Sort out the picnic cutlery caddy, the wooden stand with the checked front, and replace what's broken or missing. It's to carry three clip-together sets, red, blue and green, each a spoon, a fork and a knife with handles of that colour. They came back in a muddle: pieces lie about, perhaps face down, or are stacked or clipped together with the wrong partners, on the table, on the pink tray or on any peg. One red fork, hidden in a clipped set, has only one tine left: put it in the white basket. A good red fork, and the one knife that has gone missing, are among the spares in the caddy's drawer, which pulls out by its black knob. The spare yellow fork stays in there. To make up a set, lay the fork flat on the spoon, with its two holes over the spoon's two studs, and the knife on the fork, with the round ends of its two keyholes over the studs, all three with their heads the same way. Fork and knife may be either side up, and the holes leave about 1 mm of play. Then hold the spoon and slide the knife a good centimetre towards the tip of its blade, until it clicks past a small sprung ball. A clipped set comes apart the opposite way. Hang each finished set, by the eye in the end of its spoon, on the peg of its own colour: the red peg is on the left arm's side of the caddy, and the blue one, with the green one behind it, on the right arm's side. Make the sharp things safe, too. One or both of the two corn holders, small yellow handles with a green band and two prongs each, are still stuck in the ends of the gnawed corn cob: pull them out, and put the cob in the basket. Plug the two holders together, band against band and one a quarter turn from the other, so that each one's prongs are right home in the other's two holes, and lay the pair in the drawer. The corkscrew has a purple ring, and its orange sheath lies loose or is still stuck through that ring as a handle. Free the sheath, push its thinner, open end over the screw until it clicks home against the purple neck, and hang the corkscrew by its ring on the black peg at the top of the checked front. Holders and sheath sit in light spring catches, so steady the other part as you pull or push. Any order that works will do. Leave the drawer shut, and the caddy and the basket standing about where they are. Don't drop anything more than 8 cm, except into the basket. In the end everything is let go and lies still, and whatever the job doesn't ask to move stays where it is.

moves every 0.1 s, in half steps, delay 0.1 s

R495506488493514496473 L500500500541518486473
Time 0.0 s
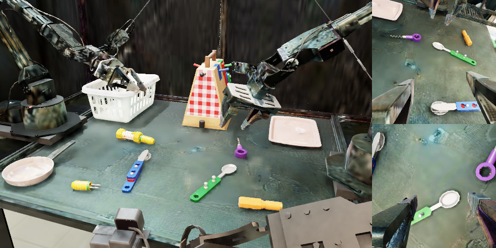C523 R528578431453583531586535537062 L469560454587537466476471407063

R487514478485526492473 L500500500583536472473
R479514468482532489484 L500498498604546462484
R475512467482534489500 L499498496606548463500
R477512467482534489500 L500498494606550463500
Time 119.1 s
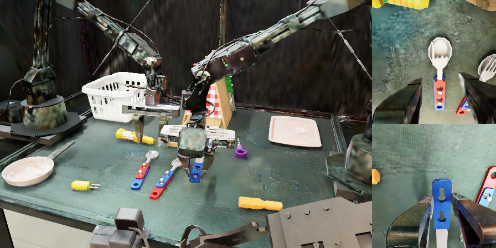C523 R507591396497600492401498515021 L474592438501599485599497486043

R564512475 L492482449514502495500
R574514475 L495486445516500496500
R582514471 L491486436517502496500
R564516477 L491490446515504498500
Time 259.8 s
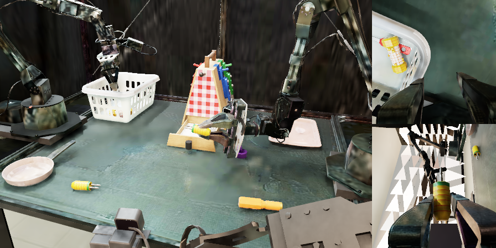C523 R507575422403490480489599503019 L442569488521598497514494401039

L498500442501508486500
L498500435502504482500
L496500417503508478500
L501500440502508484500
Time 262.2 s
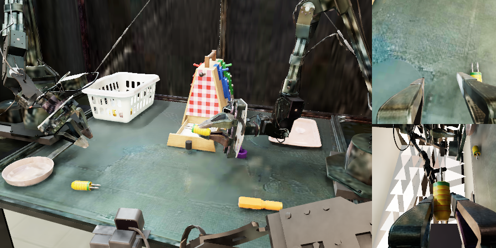C523 R507575422403490480489599503019 L439584421571570492494495400039

L498512442500508484500
L501510440501506482500
L497512437501506482500
L498508444500506484500
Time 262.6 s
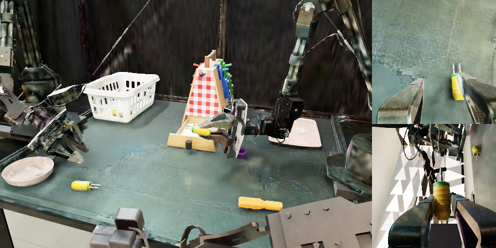C523 R507575422403490480489599503019 L439588412576564491490497401039

L499504454499504487500
L500498469498504491500
L501502482498502493500
L499506487497502495500
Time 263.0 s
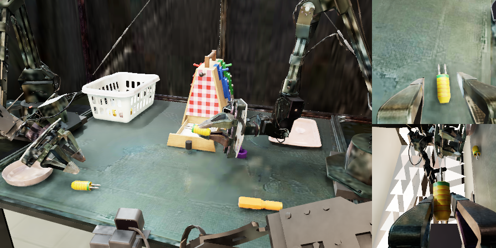C523 R507575422403490480489599503019 L439590406579561490488498401039

L499508489
L499508489
L498510491
L498508491
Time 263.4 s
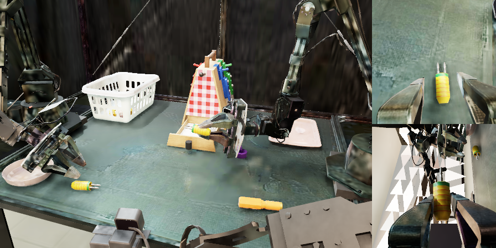C523 R507575422403490480489599503019 L439593405579560490489498401039

L498506493
L498502493
L498496493
L497494495
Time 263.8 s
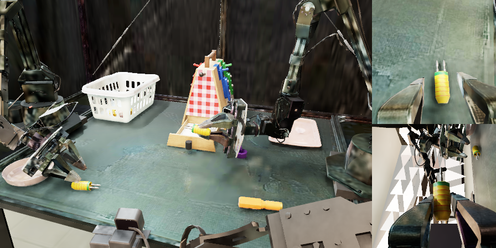C523 R507575422403490480489599503019 L439595405579560490488498401039

L497494495
L497494495
L497494495
L499494498
L499494498
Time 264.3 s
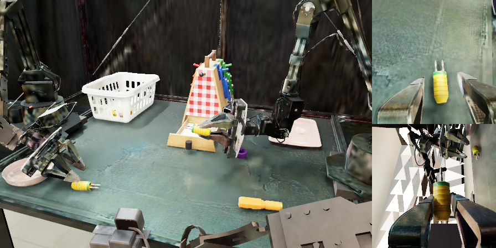C523 R507575422403490480489599503019 L439595405580560489488498401039

L500496500
hold
hold
L500512500
L500524500
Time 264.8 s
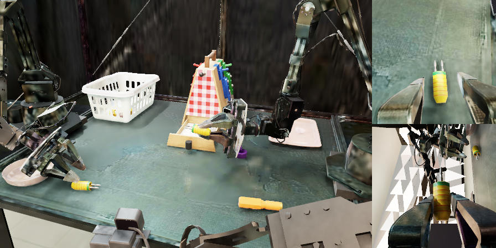C523 R507575422403490480489599503019 L439595404580559489488497401039

L500530502
L500528502
L499524504
L500524502
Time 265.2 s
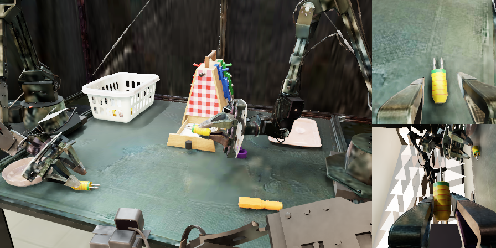C523 R507575422403490480489599503019 L439598404580559488488497401039

L499524504
L499524504
L500524502
L499518504
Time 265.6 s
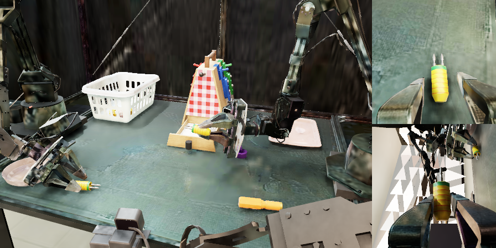C523 R507575422403490480489599503019 L439602404580559488488497401039

L500510502
L500506502
L500506502
L500506502
L500506502
L500504502
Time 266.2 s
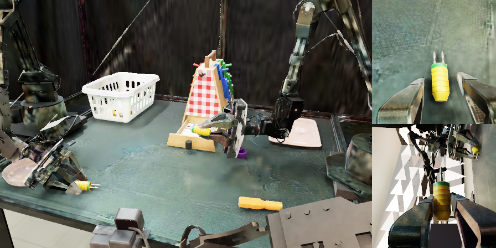C523 R507575422403490480489599503019 L439603404580559488488497401039

hold
hold
hold
L498500500500502500461
L500500502500500498461
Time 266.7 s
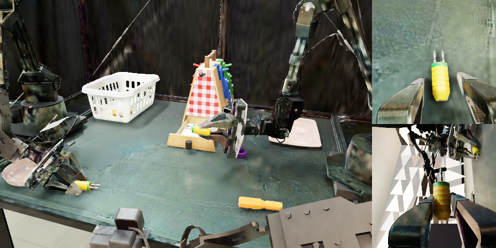C523 R507575422403490480489599503019 L439603404580559488487497401032

L500500502500500500476
L500500500500500500482
L500500500500500500482
L500500500500500500482
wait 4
R496504501512500495490 L501470502
R493508502523500489490 L503440503499500504490
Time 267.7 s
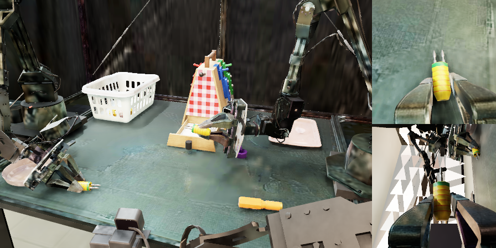C523 R507575422403491480490599504019 L439603404580559488487498401019

R496508501523498489490 L504434501
R495508503528498486490 L519446513494498517490
R492510506533498486490 L536458528492498531490
R491510510537500483490 L552468538486496538490
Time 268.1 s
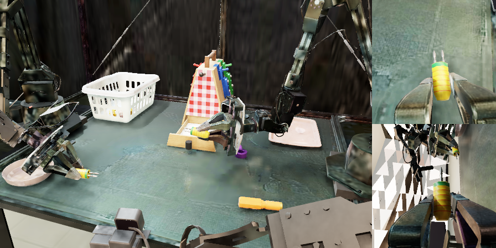C523 R506577422402501478497598519019 L439594406575564487485497401019

R489512510537500483490 L556478539481498536490
R487512509539498483490 L556484539473502532490
R486510505539496483490 L560484542470504530490
R487510503537496485490 L565482543466506522490
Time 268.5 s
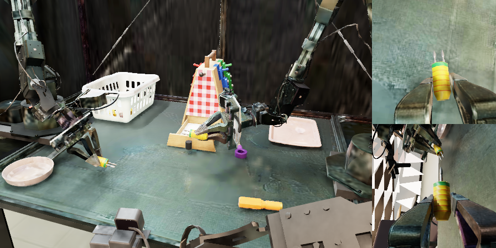C523 R505580424404517480508591541019 L449591414560578479487484402019

R487508503535498484490 L567480546461508515490
R489504503525498490490 L550482531469506507490
R488502505525498490490 L552482530470504497490
R486504507528498488490 L556480531469508490490
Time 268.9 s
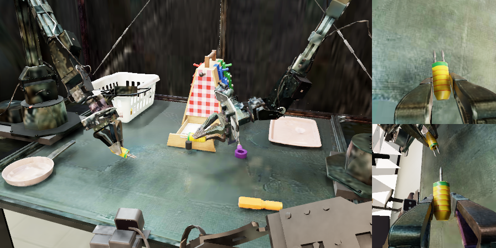C523 R505582424406530483515580558019 L459589422552577463485466407019

R486502507525500492490 L550482529474506489490
R486502505525500490490 L557480537474504481490
R486504507530500489490 L558478533471500476490
R486502505523498491490 L550484529476496482490
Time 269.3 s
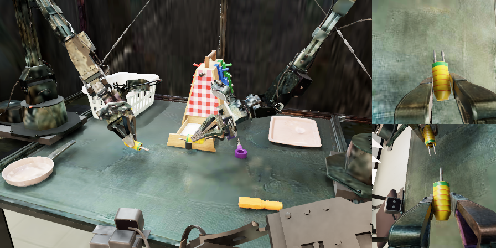C523 R504584425409539488520568570019 L467587428554567450476455414019

R486500505521498491490 L547486528480496481490
R486500507521500491490 L542488523485500478490
R486500505520500493490 L541488525487498476490
R485498502514500495490 L534490521490498481490
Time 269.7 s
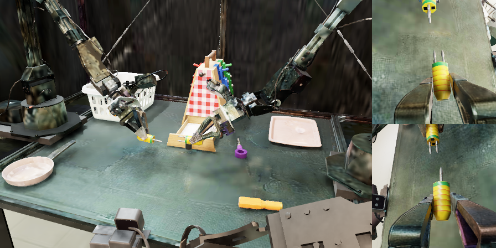C523 R503586426412548494524554580019 L475585434563554444471450419019

R478494505507500498490 L522492512494498490490
R473492508 L514494503497500495490
R471494507 L508496502
R474498506 L508494500
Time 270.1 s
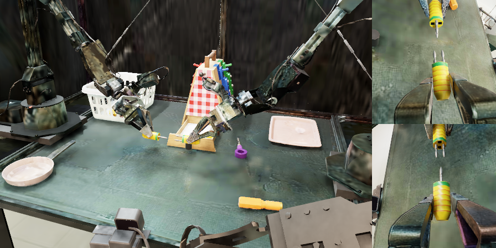C523 R501586426413549496525551583019 L477585435565551443469449420019

R476502504 L510494502
R476502504 L510494502
R476502504 L508494500
R481502501 L506494500
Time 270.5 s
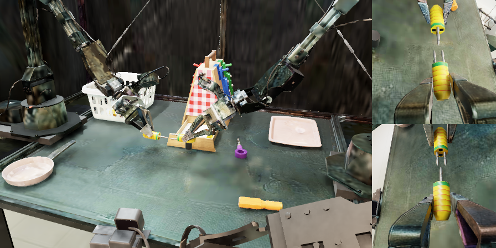C523 R498585428413549496524551583019 L477585436565550443469449420019

R487502501 L505496497
R490500498 L504496499
R490502498 L504498501
R490502498
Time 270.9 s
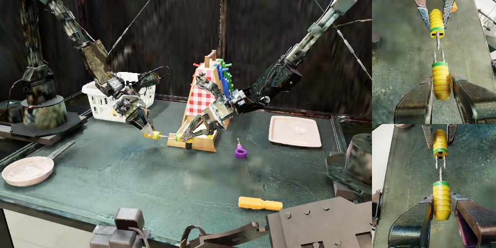C523 R497585428413549496524551583019 L477584435565550443469449420019

R492502500
R494500500
R496500499
hold
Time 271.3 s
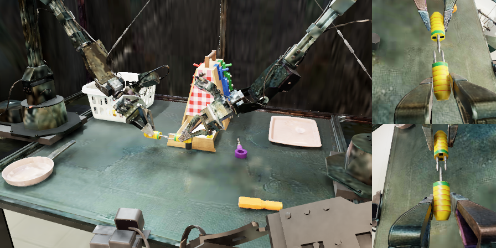C523 R496585428413549496525551582019 L478584435566549443469449420019

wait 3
R495500503500502502490
R490502508
R485502509
R485502509
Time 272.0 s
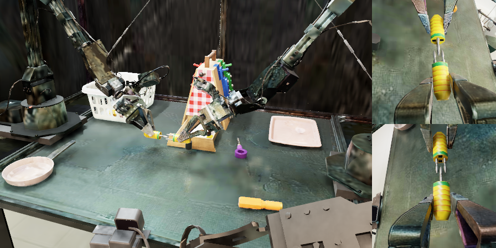C523 R495586428413548496525552581019 L478584435566549443469449420019

R489500510
R494498507
R499498506
hold
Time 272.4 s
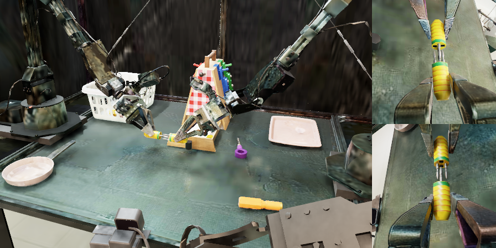C523 R493586429412548496525552582019 L478584436566549443469449420019

R501500504
R500500506
R501500504
hold
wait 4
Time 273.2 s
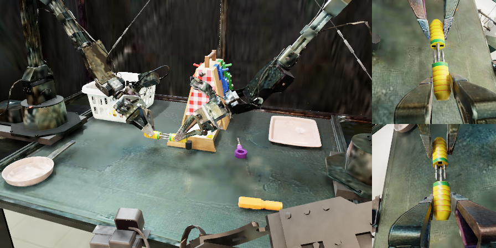C523 R493586429412548496525552582019 L478584436566549443469449420019

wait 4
R496500501
R489500501
R487500503
R487502503
R487502501
R485502500
